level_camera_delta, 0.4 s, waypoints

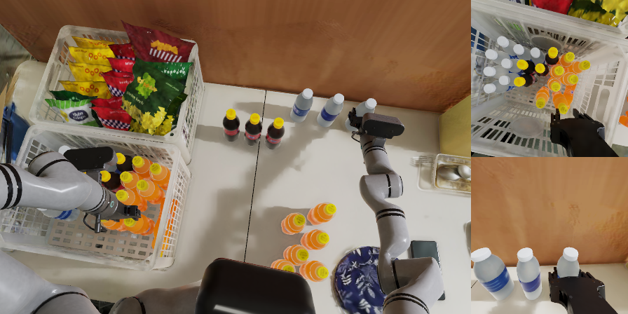R 397 908 425, 15 54 83, 98 0 -18, 53. L -269 791 95, 0 100 -6, 100 0 8, 42. Camera 1008, 0 95 30, 100 0 0

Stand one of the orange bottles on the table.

R498502501500500500460 L499502497499500500501
